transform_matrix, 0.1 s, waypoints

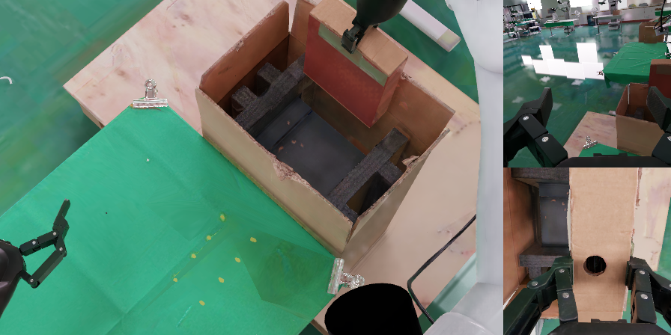R 462 -494 349, 17 -4 -99, 5 -100 4, 46. L 537 82 555, 46 -89 -4, -88 -46 -11, 96. Camera 96 113 1464, 27 -26 -93, -69 -72 0
right matrix: 0.985 0.046 0.167 0.462 0.053 -0.998 -0.037 -0.494 0.165 0.045 -0.985 0.349; gripper: 0.046
left matrix: -0.076 -0.883 0.462 0.537 -0.086 -0.456 -0.886 0.082 0.993 -0.107 -0.041 0.555; gripper: 0.096

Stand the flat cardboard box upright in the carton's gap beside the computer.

right matrix: 0.985 0.024 0.171 0.462 0.024 -1.000 0.003 -0.509 0.171 0.001 -0.985 0.285; gripper: 0.001
